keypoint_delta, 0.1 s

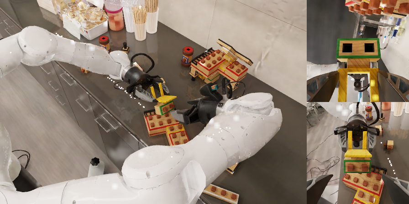R 89 621 479, -62 57 54, 75 22 63, 74. L 28 651 544, 66 -9 -75, 74 22 63, 51. Camera 807, 0 78 63, 100 0 0

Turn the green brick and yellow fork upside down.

R500500500497500497504501503 L504500498466489470525507523
